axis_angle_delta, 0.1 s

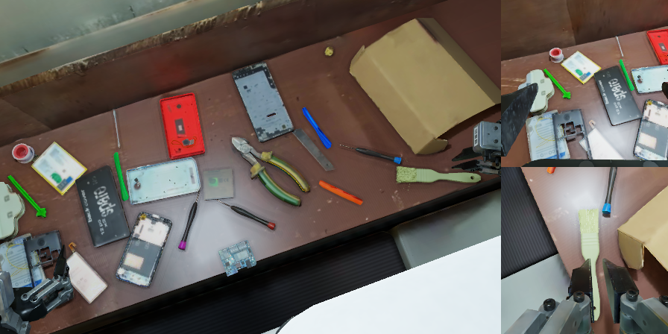R 218 -348 88, 17 40 -90, 92 -40 0, 12. L 302 325 208, 78 -24 -58, -28 -96 1, 101. Camera 116 59 1029, 22 -8 -97, -35 -94 0

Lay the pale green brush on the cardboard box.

right position: -0.4 -0.5 -0.9; rotation: -0.34 0.83 -0.45 0.1; gripper: 3.0
